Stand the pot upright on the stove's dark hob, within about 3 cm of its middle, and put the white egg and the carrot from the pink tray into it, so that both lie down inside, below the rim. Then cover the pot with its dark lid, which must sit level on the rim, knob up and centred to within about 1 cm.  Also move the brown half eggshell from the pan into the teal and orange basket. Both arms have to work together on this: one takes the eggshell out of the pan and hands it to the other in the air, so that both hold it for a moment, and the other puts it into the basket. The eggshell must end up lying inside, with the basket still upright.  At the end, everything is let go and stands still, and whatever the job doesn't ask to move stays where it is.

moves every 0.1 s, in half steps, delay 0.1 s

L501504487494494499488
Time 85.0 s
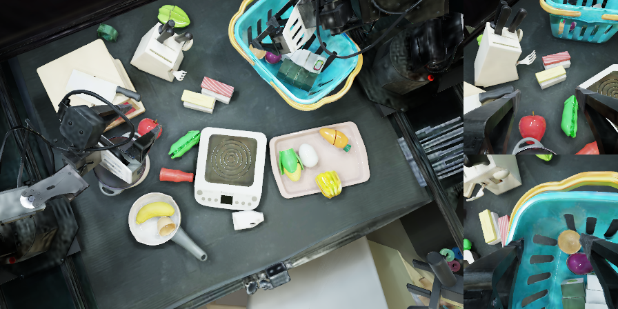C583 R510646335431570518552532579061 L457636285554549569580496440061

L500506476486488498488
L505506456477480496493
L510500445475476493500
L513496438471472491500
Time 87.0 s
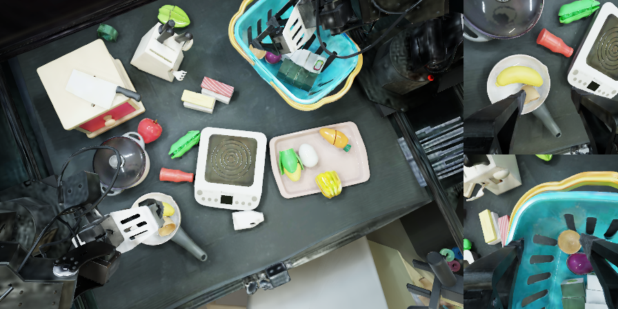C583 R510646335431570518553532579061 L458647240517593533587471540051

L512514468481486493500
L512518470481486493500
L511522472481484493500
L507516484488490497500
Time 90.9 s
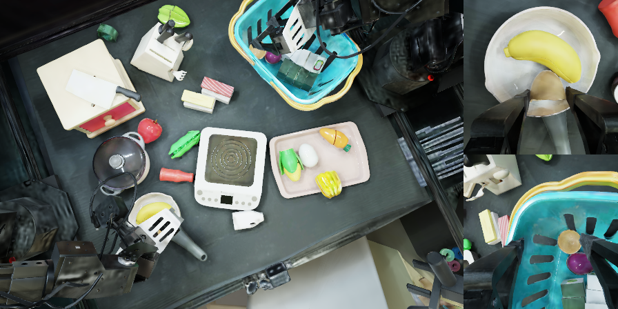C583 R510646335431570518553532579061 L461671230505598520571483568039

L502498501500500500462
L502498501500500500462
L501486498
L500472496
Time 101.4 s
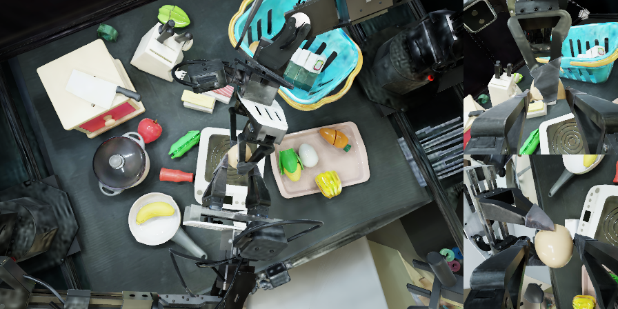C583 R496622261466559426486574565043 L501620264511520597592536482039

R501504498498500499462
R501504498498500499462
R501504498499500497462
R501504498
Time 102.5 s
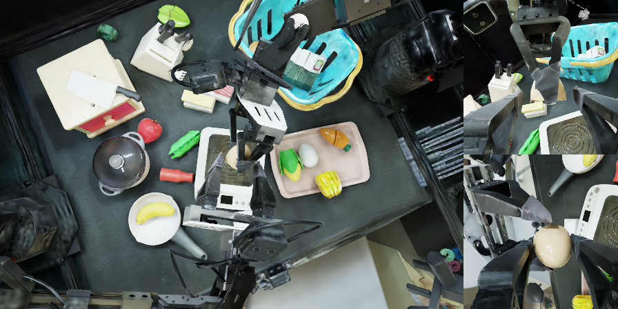C583 R496622261467559426486574565038 L501620264511520597592536482058

hold
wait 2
R506492511 L499498484
R510484522 L496494470
R519474546509496504490 L495492445
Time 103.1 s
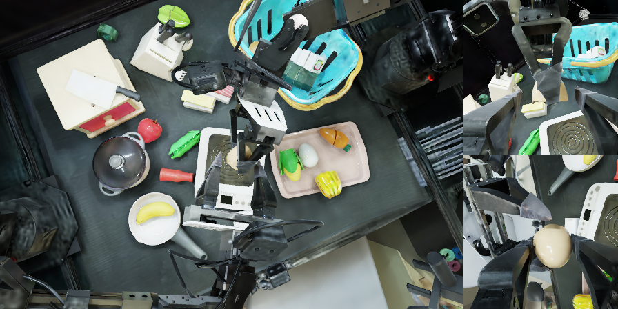C583 R497622260468559426487575565038 L501619263510520598592536483060

R528466568516492507490 L492490426497502501500
R533474581522488510490 L479496431488508508500
R536486585525484512490 L464504448477512512500
R531492571524486511490 L460504468477510512500
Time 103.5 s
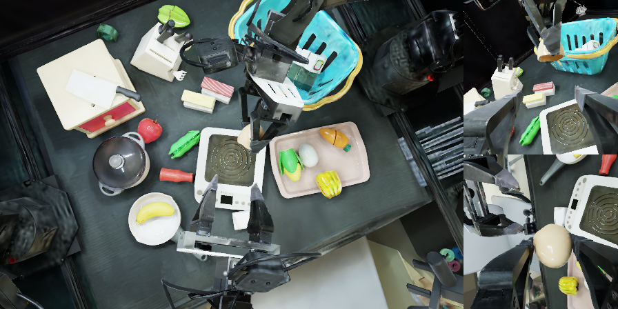C583 R502619270471565429480568571038 L499618254512524596591536480060

R535500573524484509490 L454514485476510513500
R539508577525484507490 L446522493473512516500
R536512571523486506490 L451522493475514515500
R535516573523486506490 L448522498476512513489
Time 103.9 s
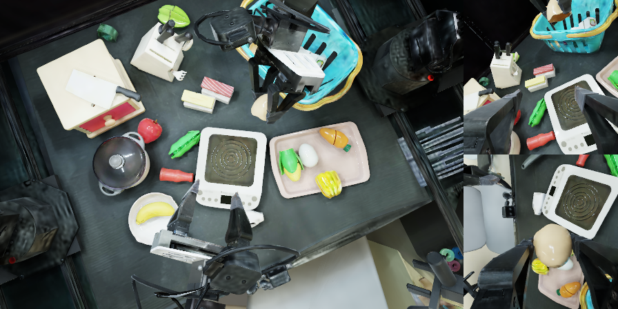C583 R507618282475573436468556577038 L491618251516539591587538468060

R539520573525484507490 L446526502475514515489
R535518569523488506490 L450526504475510515493
R536520571523486506490 L449528510475510515500
R538524575525484507490 L447532511475512517500
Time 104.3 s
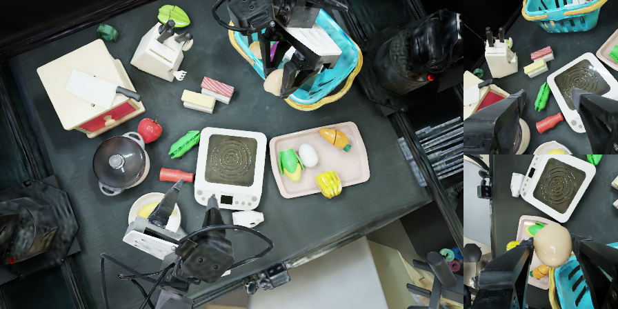C583 R513621292477580445458543580038 L483620251519553582581538456051

R535524569523486504490 L451528511477510516500
R535526569524488505490 L449530510475510515500
R538530570526486505490 L447534511473510516500
R536528565522488506490 L451532511475508515500
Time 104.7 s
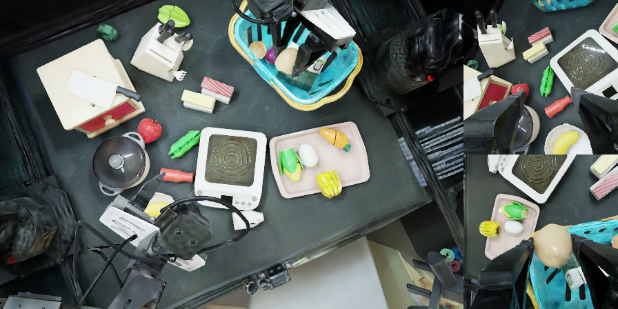C583 R519624303479586455448529580038 L475623254520566572575537445051

R535532567523486504490 L451534511475510515500
R538538570524486505490 L449538510475512517500
R534536564523488504490 L454534510475510515500
R531544562523488504490 L451536511475508515500
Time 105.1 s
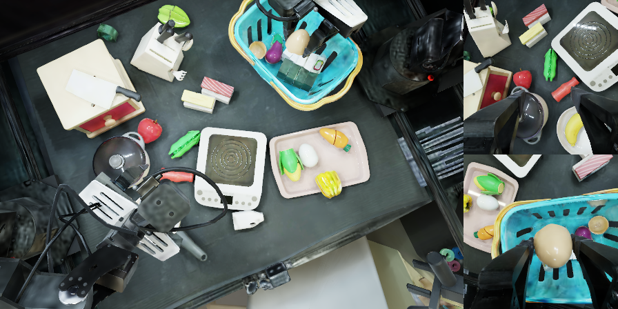C583 R524629314479591465438515577038 L466625256520578560568533435051

R529552562526486505490 L449538510472510518500
R528550555523488504490 L454538510475510517500
R520534533513494501490 L448542512470510517500
R510518516 L440544510465512519500
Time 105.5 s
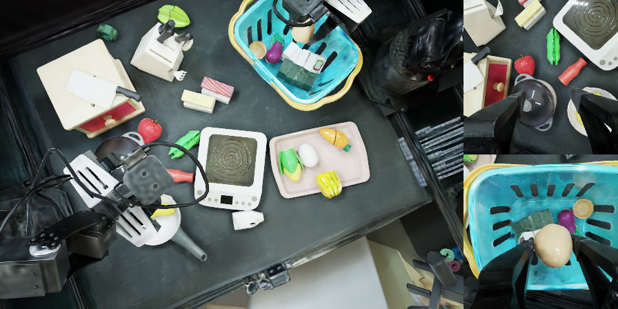C583 R528635323478594475431502572038 L458629259516587547561529426051

R507510508 L434550514462512520500
R506508505 L434550514460512519500
R506510505 L458540505474508514500
R506510505 L462538500474506513500
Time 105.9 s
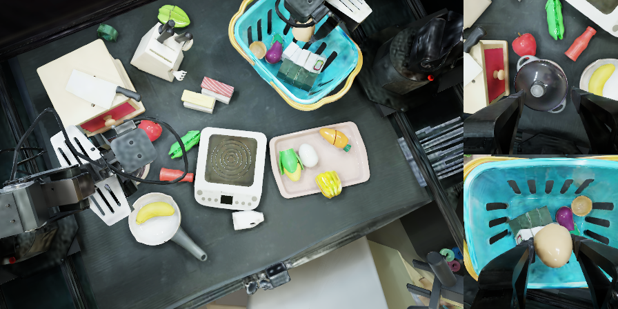C583 R529636324477594476430501572038 L448634263511595528552519417051

R506508505 L464540497474510514500
R506508505 L461542504473508516500
R506508505 L471534500481504513500
R506508505 L480534495482502511500
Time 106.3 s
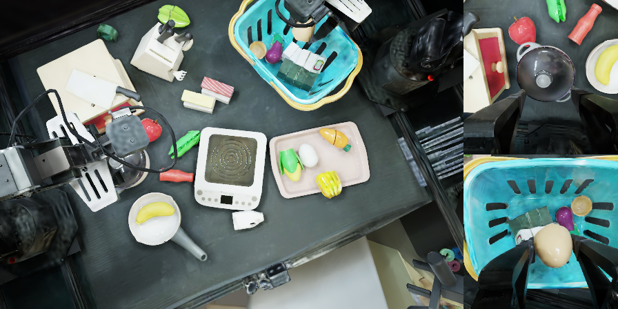C583 R529636324477594476430501572038 L442637265506598516546512412051

R506508505 L481536493482504510500
R505508504 L480536495482504510500
R503504503 L483534494484504510500
L485534493484504510500
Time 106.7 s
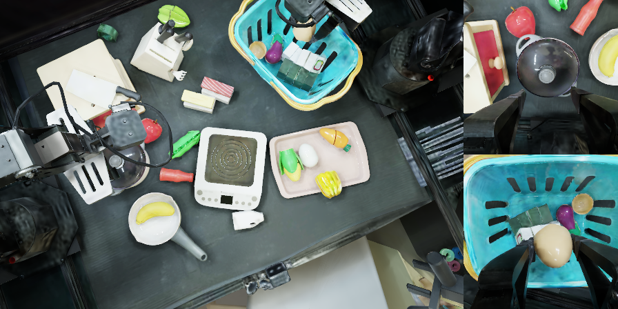C583 R529637324478595477431502572038 L439639265504599510543507410051

L485532493484502510500
L485532493484502510500
L486528492487502509500
L491524491490502507500
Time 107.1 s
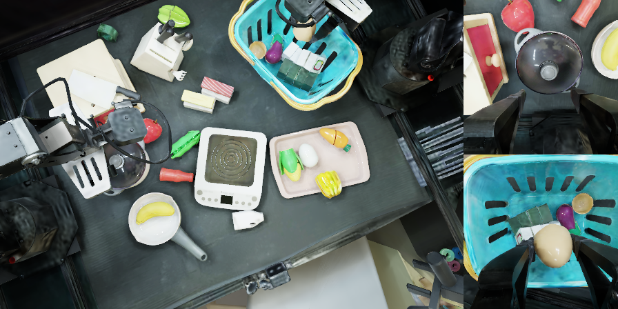C583 R530637324478595477431502572038 L437641266500600504541504409051

L495522491491500505500
L498520490493500506500
L498520490493500506500
L498518490494500504500
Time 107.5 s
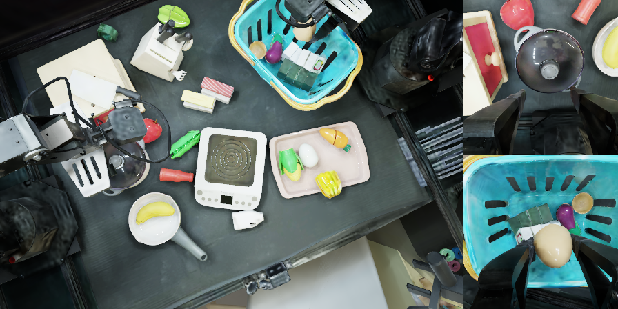C583 R530637324478595477431502572038 L436642266500600503541503409051

L498518490494500504500
L498518490494500504500
L498518490494500504500
L498518490494500504500
L498518490494500504500
L498518490494500504500
L499514493
L498510495
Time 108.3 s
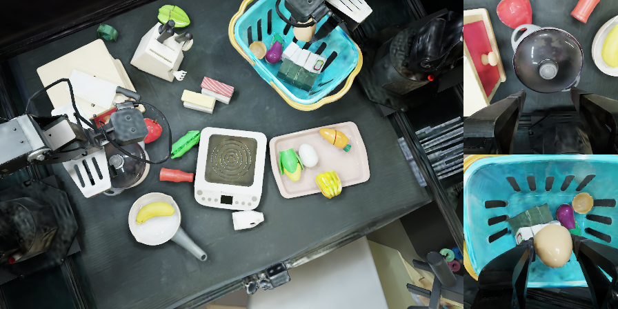C583 R530637324478595477431502572038 L436643265499600502541502409051

L499506497
L501504498
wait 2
R483526499505508494490
R467550496510516487490
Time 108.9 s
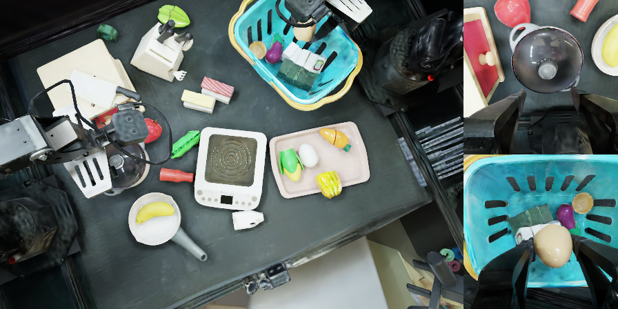C583 R529638325478595477432502573038 L436644265498600501541502409051

R472544494509512491490
R468548492509510489490
R462556496511516485490
R469542497509510489490
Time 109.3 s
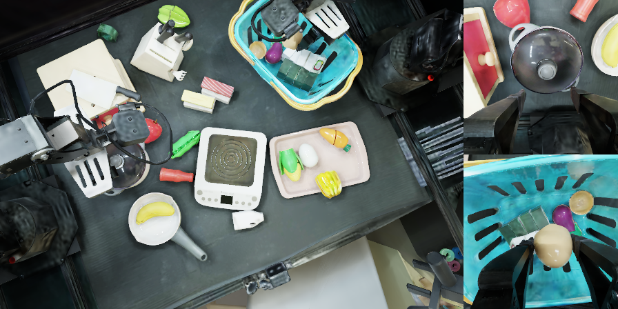C583 R525647325484598484440503580038 L436644265498600501541501409051

R469536495509506495490 L503512499
R470540497508508497490 L504526500
R474542495505504498490 L506534501
R481540493 L504536500
